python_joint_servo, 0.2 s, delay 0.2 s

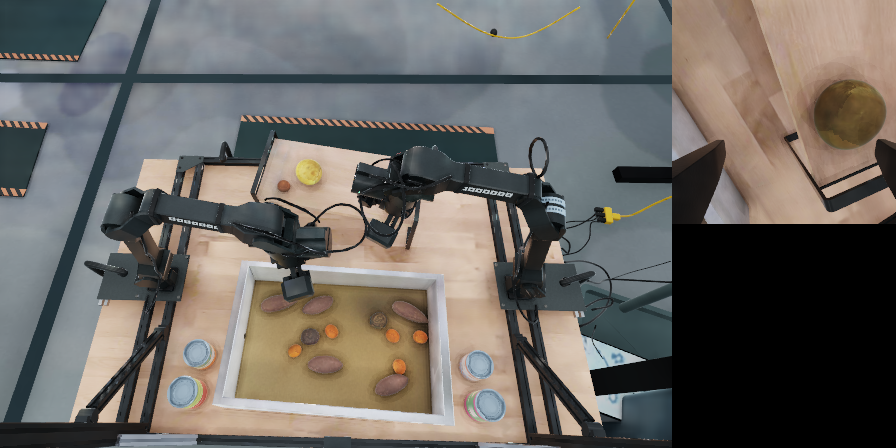R joints -11 107 108 -85 14 16, 109 -111 212, 25 5 -97, 86 -47 20, 79. L joints -2 101 87 -68 -6 -18, 1 100 153, 11 -15 -98, 96 27 6, 57. Camera -321 7 1013, 45 1 -89, 2 -100 0
right.servo_j([-0.193, 1.869, 1.878, -1.487, 0.237, 0.274])
right.gripper.move(0.079)
left.servo_j([-0.027, 1.758, 1.521, -1.179, -0.113, -0.311])
left.gripper.move(0.057)

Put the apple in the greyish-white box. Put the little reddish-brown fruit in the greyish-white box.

right.servo_j([-0.595, 1.892, 2.026, -1.520, 0.049, -0.231])
right.gripper.move(0.080)
left.servo_j([0.261, 1.731, 1.622, -1.315, -0.034, 0.062])
